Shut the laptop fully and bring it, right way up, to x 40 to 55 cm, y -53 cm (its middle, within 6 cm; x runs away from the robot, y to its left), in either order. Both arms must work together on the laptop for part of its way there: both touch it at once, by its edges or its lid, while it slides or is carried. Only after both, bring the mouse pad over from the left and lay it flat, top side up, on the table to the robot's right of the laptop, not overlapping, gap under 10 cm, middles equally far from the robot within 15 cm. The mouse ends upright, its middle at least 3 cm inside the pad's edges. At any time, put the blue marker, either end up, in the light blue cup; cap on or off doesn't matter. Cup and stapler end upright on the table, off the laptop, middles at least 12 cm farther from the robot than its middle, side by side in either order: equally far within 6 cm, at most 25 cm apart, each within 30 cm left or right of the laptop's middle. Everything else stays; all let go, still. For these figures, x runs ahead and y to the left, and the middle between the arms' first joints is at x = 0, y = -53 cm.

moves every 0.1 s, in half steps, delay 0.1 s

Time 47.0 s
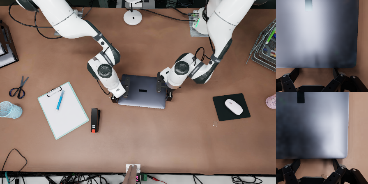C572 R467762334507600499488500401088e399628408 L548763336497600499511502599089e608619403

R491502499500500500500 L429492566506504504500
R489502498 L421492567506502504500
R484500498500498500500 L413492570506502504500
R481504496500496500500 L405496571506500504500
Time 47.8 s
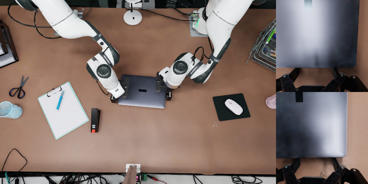C572 R465762333506600499488500401088e399628408 L548763337498600499510501600089e606619404

R477504496500492500500 L380486578505496507500
R481506496500492500500 L386488567505498507500e465500514
R482508498500490500500 L382488567505498509500
R481504496502492499500 L386490561504498509500
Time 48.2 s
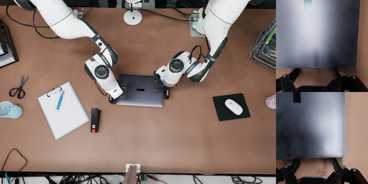C572 R462762333506600499490500401088e397628408 L544763340500600499506501600089e604619405

R488508496501492497500 L388488556504500509500e469504510
R483508496501492497500 L385488557504500509500
R483512494501492497500 L385486553502500512500
R485508495501492497500 L383486551502500512500e469506508
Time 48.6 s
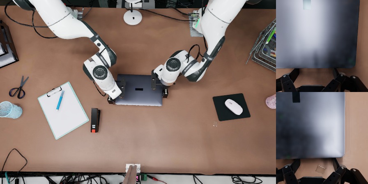C572 R460762332506600499492500400088e396627407 L542763342501600500505500600089e603619405

R483508496502490499500 L383484551502498512500
R488508496502494499500 L389486547502500512500
R495512498 L397488539502502512500
R502510499 L406492534502504512500
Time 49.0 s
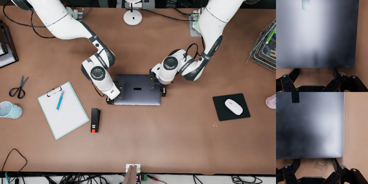C572 R458762332505600500494500400088e395627407 L540763344501600500502500600089e602619406

R504508500 L407494531501504513500
R500500500500500500500 L500500500500500500500
hold
L501498502
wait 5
R490468502 L509466501
R481434501 L515436501
R454392513 L535390497
R425358529 L552346497
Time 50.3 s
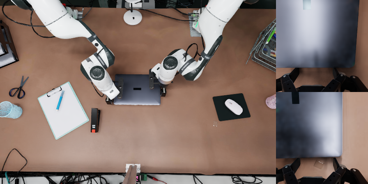C572 R457760331506600499494499400088e394624408 L540762343501600500502500600089e602618407

R385368563503504503460 L599356484504502494460
R355390592504504505460 L635384472506502487460
R337420616506506504460 L661428462507502485460
R333442628505506502463 L665466456510500486467
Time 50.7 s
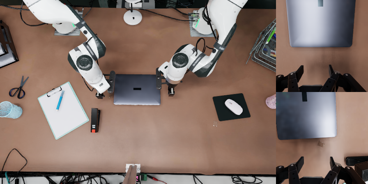C572 R444742335504600498491498400066e386611418 L552745336505600499502501600062e608610412

R337450629504506500479 L665486450510500486483
R341450623502506499489 L661490445509502484489
R344448620499506498500 L655486436509502484500
R347446614499506498500 L651484429508504482500
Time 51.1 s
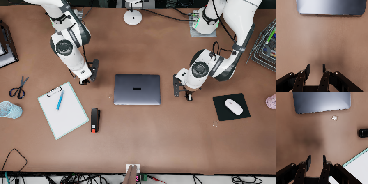C572 R420736352500600501486501401037e376598435 L577744327512599503500497600037e614609412

R345444611497506497500 L650486423508504482500
R347442610497506497500 L652490421507504480500
R363444600497506497500 L651492419507504480500
R377448592497506497500 L653492418508504482500
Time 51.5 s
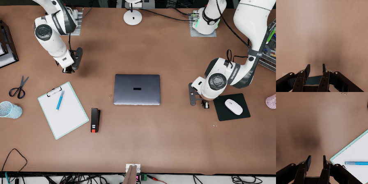C572 R397731368498600501482501402037e368591454 L601743316521598505500495600037e619612407

R412456572 L653490418508504482500
R439464553 L652490416508504482500
R469474531 L654488415508504482500
R487480516500496496500 L654488415508502482500
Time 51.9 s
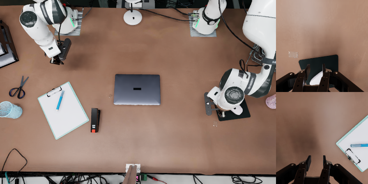C572 R383726378497600499478499402037e364590471 L624743304529595508499492600037e623619401

R496486506502496495500 L653490414508502482500
R498488501502496495500 L655490413508502482500
R497488499502496495500 L643494420509502484500
R499486498502496495500 L630496425509502484500
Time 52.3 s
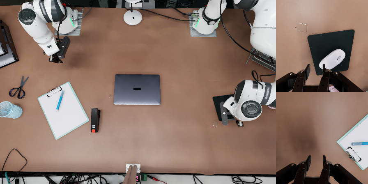C572 R382726380497600499478499402037e363590474 L648743293538592510499490599037e627628394

R499486498502498495500 L595514446506502489500
R501486497 L564530465505502492500
R503488497 L533544485505502496500
R505492496 L517550500
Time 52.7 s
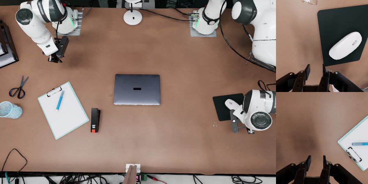C572 R382725380499600500480500402037e363590474 L661748285543590512498488599037e630640388

R503498497 L510540505
L508530505
L508518505
R502504499 L509510507
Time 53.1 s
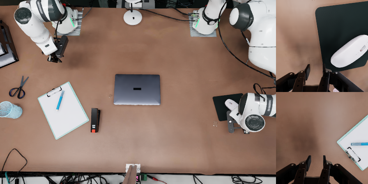C572 R382724379500600500480500402037e363590475 L662757286543589514499485599037e630645386

R502504499 L509498507
R502504499 L508492505
R500500500 L500500500500500500500
hold
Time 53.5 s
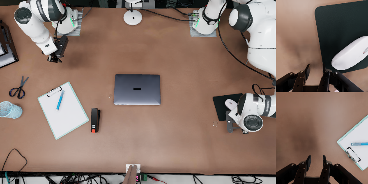C572 R382724379500600500480500402037e363590475 L662759286543589513500485599037e630646386

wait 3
L497502503
L497504508499498498500
L495508510
L494510511
L494512511
L494514511
L494514511
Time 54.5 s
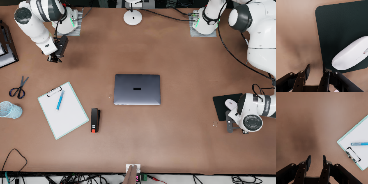C572 R382724379500600500480500402037e363590475 L662759286544589513499486599037e630646386

L494514513
L493514520499500496500
L492512529500500494500
L492510535499500492500
L491508544500500494500
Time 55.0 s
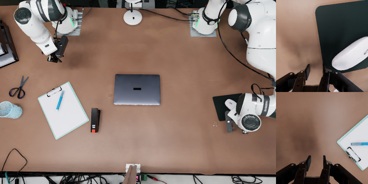C572 R382724379500600500480500402037e363590475 L662759286545588513499486599037e629646386

L491508549502500495500
L490506551502500495500
L492504552505498496500
L495504553504498494500
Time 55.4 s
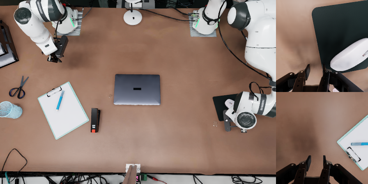C572 R382724379500600500480500402037e363590475 L661759288548587511500488599037e627644386

L497500555504498494500
L498498556504498494500
L501500558503498492500
L503500559503500492500
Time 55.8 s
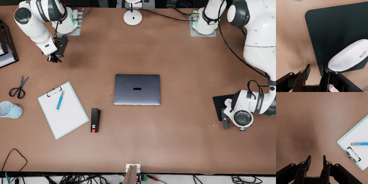C572 R382724379500600500480500402037e363590475 L661758291551585511499487599037e626641387

L507498562503498492500
L508498565503498492500
L508496572503494490500
L509496574503494490500
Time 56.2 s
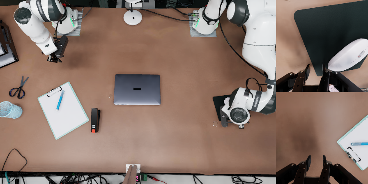C572 R382724379500600500480500402037e363590475 L661758294554583511499487599037e625639388

L508494576503492490500
L504498578503492490500
L502496578503490490500
L501494581503490490500
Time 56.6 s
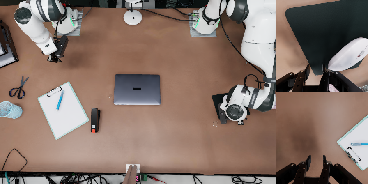C572 R382724379500600500480500402037e363590475 L661758300557581513495487599037e623636390

L499498582505490490500
L500498584505488490500
L500500594505486492500e490460523
L498496606505484492500
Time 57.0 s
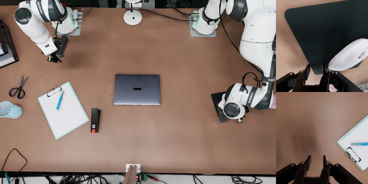C572 R382724379500600500480500402037e363590475 L661758302559580514493488599037e622634391

L499494616506482493500e492446531
L496494630508480493500
L496488624507482497500
L495492633507478497500e499438537
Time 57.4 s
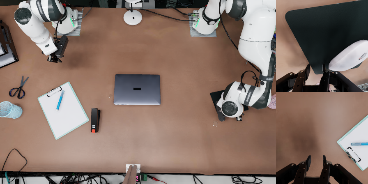C572 R382724379500600500480500402037e363590475 L660758305560579515490489599037e621633391

L491492645507476497500e499432541
L488496635508478499500
L485498630506478500500e499444537
L482494642507476502500e499436541
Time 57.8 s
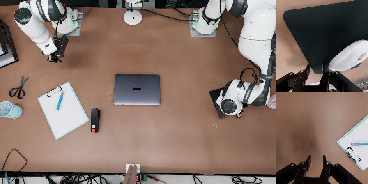C572 R382724379500600500480500402037e363590475 L660758310561578517485490598037e621631393

L482496644509476501500e499436541
L484494648509476501500e499434543
L480498638510478503500
L478502616508480503500e501452532
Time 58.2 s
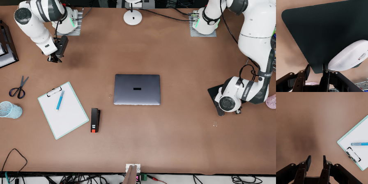C572 R382724379500600500480500402037e363590475 L660758318561577521480489597037e620628394

L475500614506478504500
L471504610507480506500
L470504599507482506500
L469508593505482507500e500468523
